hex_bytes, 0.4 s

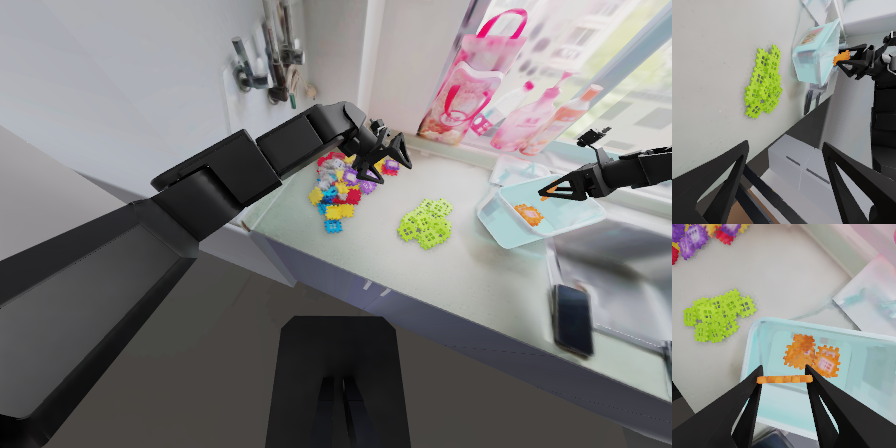R 550 365 319, -29 89 36, 89 11 45, 47. L 146 339 347, 77 57 -28, 53 -82 -20, 84. Base. Camera 531, 1 86 51, 100 -1 0

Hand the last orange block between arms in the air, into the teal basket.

62CAF99F358D4DBA169588018037FD8008008002738008007FD
